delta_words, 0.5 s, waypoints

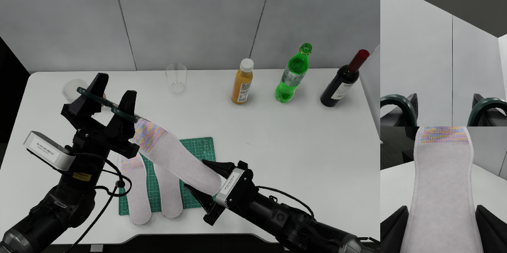R 15 604 193, -80 24 54, 56 0 83, 59. L -118 363 252, 43 -62 66, 83 -2 -55, 49. Camera 855, -1 89 46, 100 1 0

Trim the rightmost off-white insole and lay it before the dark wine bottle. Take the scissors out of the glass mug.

R right 18 up 2 away 26 tipaway 0 close 40 L up 1 near 1 tipaway 0 open 1
